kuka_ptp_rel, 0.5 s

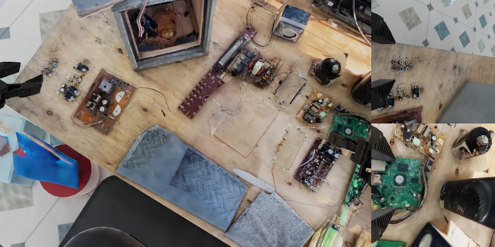R joints -48 -32 81 -51 -74 29 -4, 537 -250 20, 37 13 -92, 33 -94 0, 80. L joints 59 72 -8 -90 74 -21 6, 234 528 82, 62 5 -78, 7 -100 -1, 62. Camera 162 19 1003, 18 11 -98, 53 -85 0

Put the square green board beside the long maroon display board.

R: PTP_REL {A1 2.25, A2 -7.97, A3 -3.43, A4 -23.34, A5 -7.83, A6 4.46, A7 -17.53}
R: GRIP(39.5)
L: PTP_REL {A1 26.50, A2 2.56, A3 19.64, A4 -9.23, A5 0.39, A6 -5.31, A7 4.17}
L: GRIP(62.2)
